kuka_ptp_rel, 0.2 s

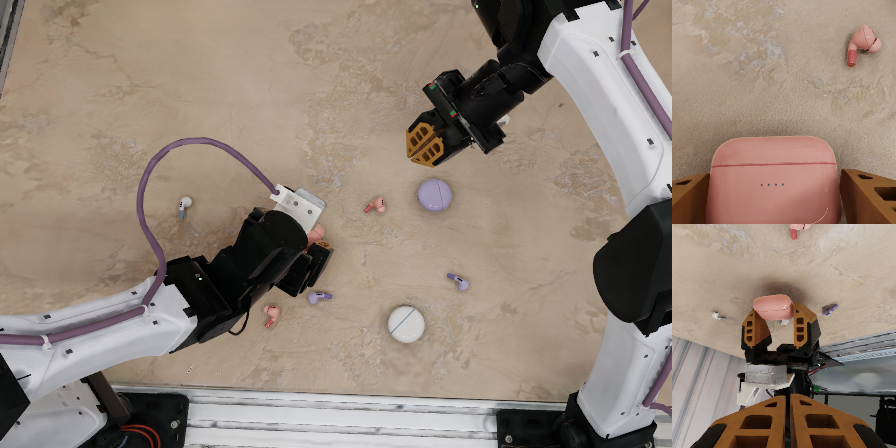R joints 19 119 114 -92 -42 64, 316 -75 181, -31 59 -74, -78 -61 -16, 0. L joints -50 83 30 4 -14 -16, 253 72 36, 60 -32 -73, -49 -87 -2, 60. Camera 18 16 802, 31 0 -95, 4 -100 1

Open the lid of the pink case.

R: PTP_REL {A1 0.09, A2 0.08, A3 0.23, A4 -0.14, A5 0.24, A6 0.17}
L: PTP_REL {A1 0.21, A2 -0.20, A3 0.27, A4 -0.29, A5 0.36, A6 -0.02}
L: GRIP(53.8)
